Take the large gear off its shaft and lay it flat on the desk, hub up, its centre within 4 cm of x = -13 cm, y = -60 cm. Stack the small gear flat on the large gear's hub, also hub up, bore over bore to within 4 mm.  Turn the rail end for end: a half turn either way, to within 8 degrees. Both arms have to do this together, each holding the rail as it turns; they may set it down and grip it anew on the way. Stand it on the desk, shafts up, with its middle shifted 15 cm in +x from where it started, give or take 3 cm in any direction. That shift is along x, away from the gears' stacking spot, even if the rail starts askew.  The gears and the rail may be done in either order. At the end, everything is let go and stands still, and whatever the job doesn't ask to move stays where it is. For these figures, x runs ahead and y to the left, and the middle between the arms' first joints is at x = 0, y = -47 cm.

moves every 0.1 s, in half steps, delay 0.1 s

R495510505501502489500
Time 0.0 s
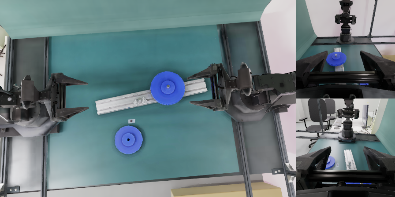C577 R529674297400504493492492599074 L448671292600502508508502400073

R492520510501502479500
R486530516500504467500
R482530517502504462500
R480530520502504460500
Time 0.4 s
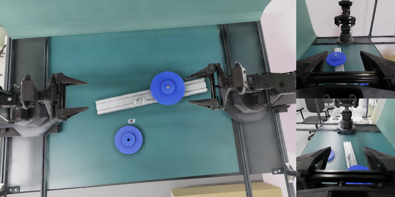C577 R528680299402519495494494600074 L448671292600502508508502400073

R478528520501504458500
R479528522497506457500
R480528520493508458500
R480528518496508460500
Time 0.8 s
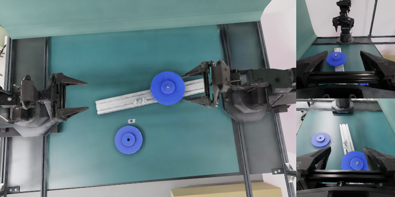C577 R525688303411545499496494600074 L448671292600502508508502400073

R479526516498506459500
R480528520499506459500
R481526522498508459500
R480528520498508459500
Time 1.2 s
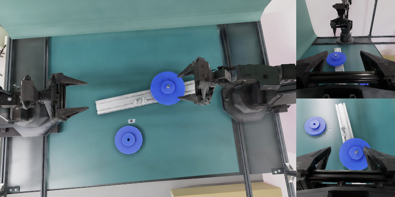C577 R523696306427568501500498600074 L448671292600502508508502400073

R480526520498508461500
R482528519498508461500
R482528519498508459500
R482526517498506459500
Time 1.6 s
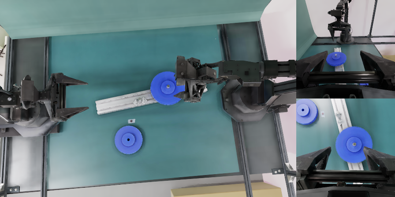C577 R521703309448586503504499600074 L448671292600502508508502400073

R480526520496508462500
R482526517496508462500
R484526517496506462500
R487528514496506460500
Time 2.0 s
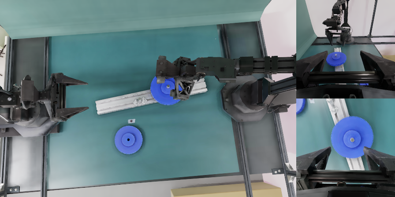C577 R519711312474596502508501600074 L448671292600502508508502400073

R487524512497506464500
R490512509498504476500
R491506504499502488500
R493504504500500494500
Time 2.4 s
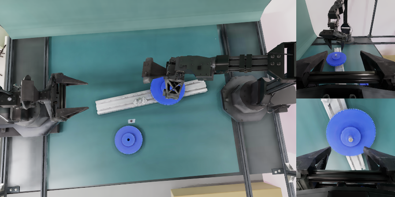C577 R518718313495600499511501599074 L448671292600502508508502400073

R492504502
R492500502501500498500
R492500502
R494500502499500498500
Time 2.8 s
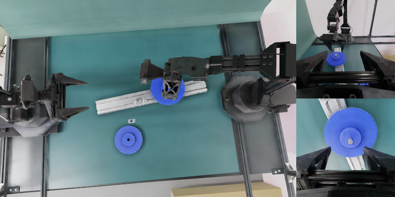C577 R518721313500600499511501599074 L448671292600502508508502400073

R494500502
R494496500500500500500
R492488502
R492484502
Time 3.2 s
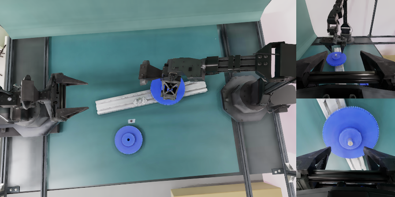C577 R518724313503600499512501599074 L448671292600502508508502400073

R492482502
R494482502
R492482502
R492482502
R496486501
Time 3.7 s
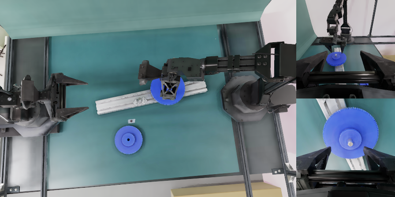C577 R517723313503600499512501599074 L448671292600502508508502400073

R498490501
R499494498
hold
hold
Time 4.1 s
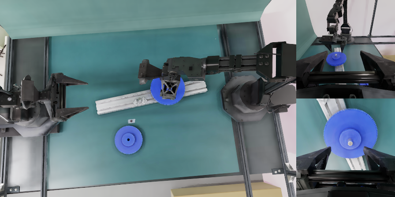C577 R517722314502600499512501599074 L448671292600502508508502400073

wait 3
R502510506
R500518508500502500500
R503528510
R507536511499504496500
R511542510500504494500
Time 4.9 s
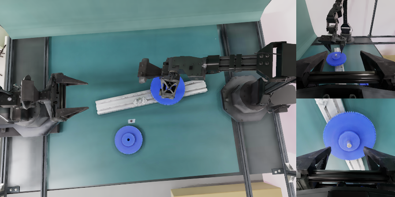C577 R516723315499600499513501599074 L448671292600502508508502400073

R513546509500504494500
R512536505500502494500
R511534503
R511534501
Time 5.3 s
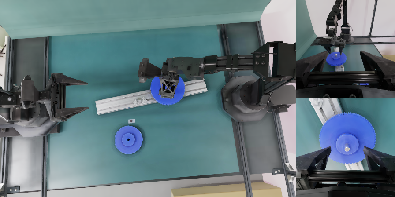C577 R516726316499600500514500599074 L448671292600502508508502400073

R513534501
R513534501
R512536499
R512536499
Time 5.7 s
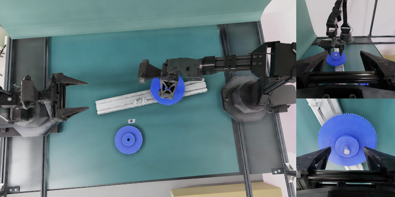C577 R516729316499600500514500599074 L448671292600502508508502400073

R512530499
R512524499
R512520499
R514518498
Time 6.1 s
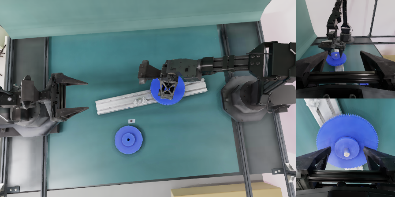C577 R515731316499600500514500599074 L448671292600502508508502400073

R514518498
R510512497
R506508498
R502504499
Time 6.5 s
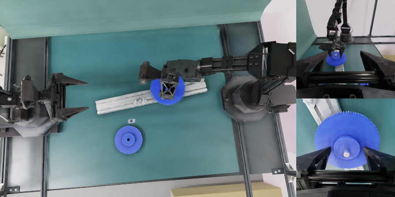C577 R517733316501600499514500599074 L448671292600502508508502400073

hold
hold
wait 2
R500500500500500500460
R498500501500500500460
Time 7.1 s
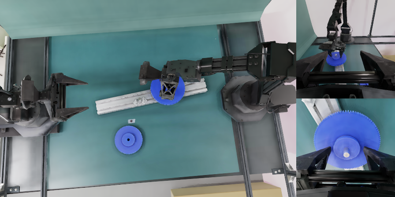C577 R517733316502600499514500599067 L448671292600502508508502400073

R498500501500500500460
R500500500500498500460
R500500500500498500460
R500500500500500500460
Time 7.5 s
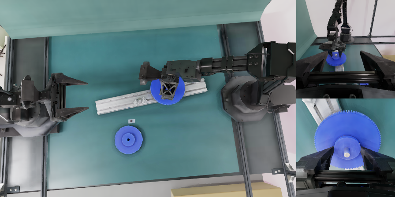C577 R517733316502600499514500599060 L448671292600502508508502400073

R494476502501500504490
R486452502500500506490
R486436502500500508490
R484422502501500510490
R486420504500500508490
R488420503500500508490
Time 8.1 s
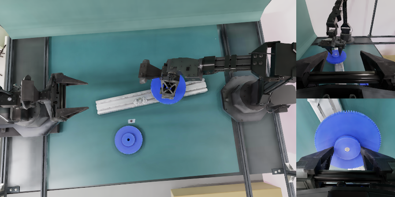C577 R517727316503600499514501599060 L448671292600502508508502400073

R490428484500494508490
R492434463501488510490
R500452436502478508490
R503468418502472506490
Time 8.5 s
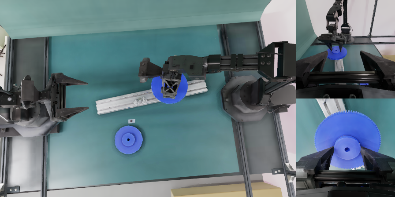C577 R518719313503600499511501599060 L448671292600502508508502400073

R507480417499472504490
R509484417499472504490
R509484417499472504490
R509484417499472504490
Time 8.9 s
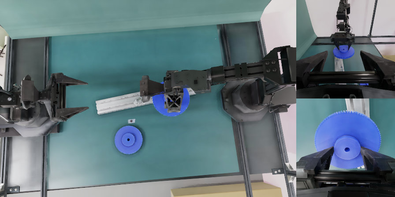C577 R519718299503600500495500600060 L448671292600502508508502400073

R508484413499472504490
R506484414499472504490
R502484413497472505490
R501498417497474505490
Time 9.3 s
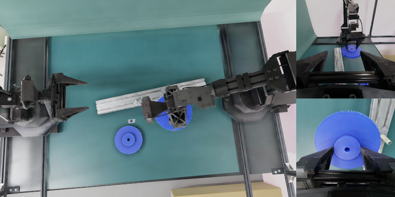C577 R521718285503600500478500598060 L448671292600502508508502400073

R499514419497474505490
R501522427499476504490
R503540448499482502490
R503558464499488502490
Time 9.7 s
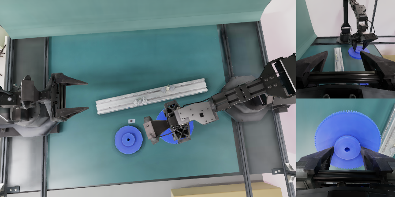C577 R522722273502600500465500594060 L448671292600502508508502400073

R505564478500492500490
R504546484
R503538487
R502534491
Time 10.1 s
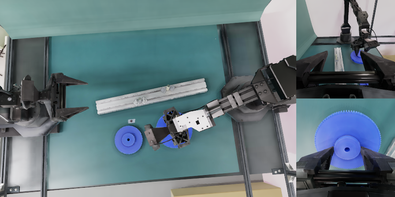C577 R523732270503600501461500592060 L448671292600502508508502400073

R498532494
R498526494
R498520494
R500514494
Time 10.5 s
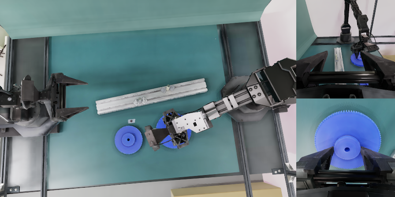C577 R523738269503600501461500592060 L448671292600502508508502400073

R500512494
R500512494
R500512494
R500510494
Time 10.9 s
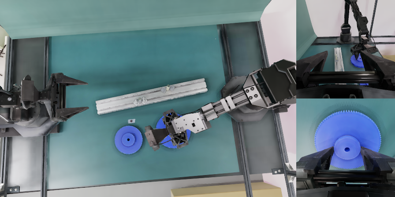C577 R523742269503600501461500592060 L448671292600502508508502400073

R502506491
R502500493
R500500494
R502500493
R500500494
R500498492
R500498494
R500498492
R500500494
R502500493498498501515
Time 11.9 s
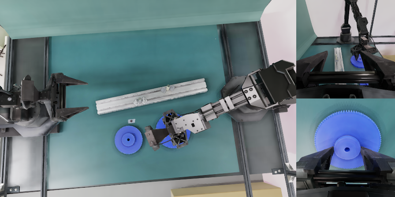C577 R523743269502600501461500592060 L448671292600502508508502400073

R501500496498498501515
R500500494498500501513
hold
R496472499499500502500
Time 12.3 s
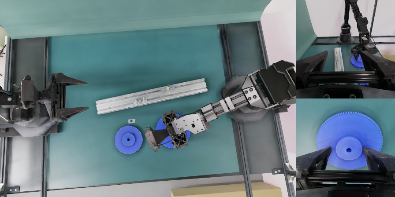C577 R523743268502600500461501592073 L448671292600502508508502400073

R488444495498500507500
R473412493496500509500
R458390490497502511500
R437408488497504511500
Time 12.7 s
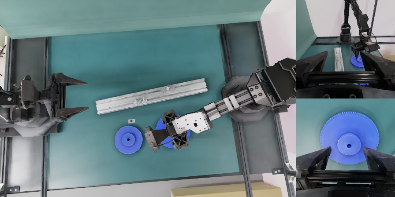C577 R521735268501600499460501592073 L448671292600502508508502400073

R421436490496506509500
R419458490498506507500
R416474495498508507500
R411480492498508507500
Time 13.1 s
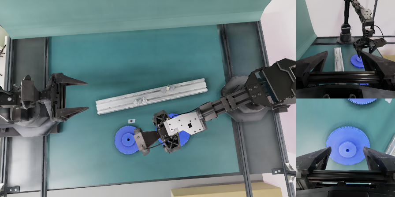C577 R511725265497600498461501592073 L448671292600502508508502400073

R411482490498506509500
R407484493496506509500
R407488492496506509500
R407488493496508509500
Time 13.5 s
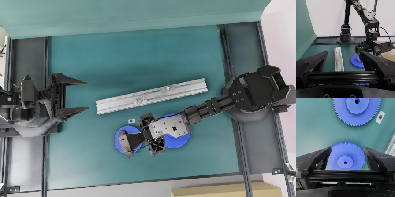C577 R497725262494600497464501593073 L448671292600502508508502400073

R407492492496506509500
R409496491496506509500
R414498494496506509500
R437492498498506509500
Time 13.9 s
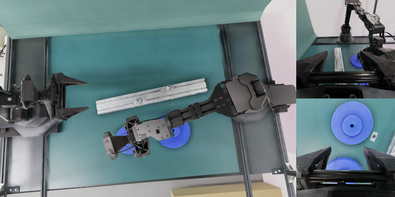C577 R483727259491600496465501594073 L448671292600502508508502400073

R459502502498504507500
R472510505499504504500
R477514506499502504500
R477510506498502507500
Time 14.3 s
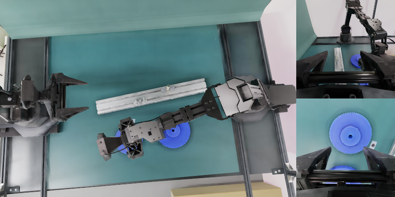C577 R478731259491600496466501594073 L448671292600502508508502400073

R479504508498502507500
R482502509500504506500
R484502510
R486504510
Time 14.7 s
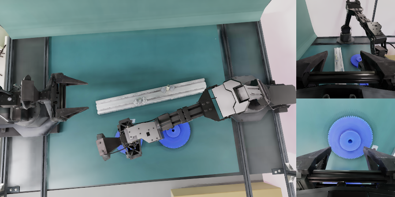C577 R476735258489599496466500594073 L448671292600502508508502400073

R487502507
R487502507
R489496507
R490490509
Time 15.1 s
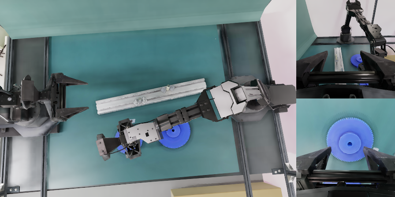C577 R475737258489599496466500594073 L448671292600502508508502400073

R490486509
R490486509
R489486507
R490486509
R492486508
R491488506
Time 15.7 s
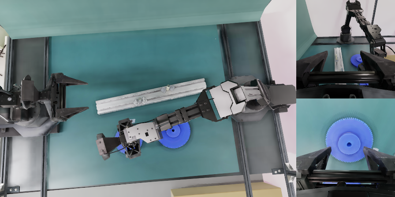C577 R475738259489599496467500594073 L448671292600502508508502400073

R494488502
R496488499
R495488497
R495490497
R498490499
